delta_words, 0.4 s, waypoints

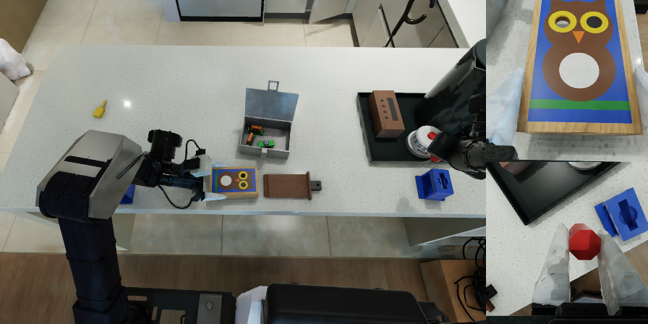R 436 525 273, 20 87 44, 83 9 -55, 20. L -55 655 258, 89 45 2, 3 -1 -100, 76. Camera 691, 0 90 43, 100 0 0

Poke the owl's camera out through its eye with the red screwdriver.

R right 42 down 4 near 14 tipnear 3 cw 12 tipright 2 close 20 L right 1 down 10 near 2 tipright 1 close 40
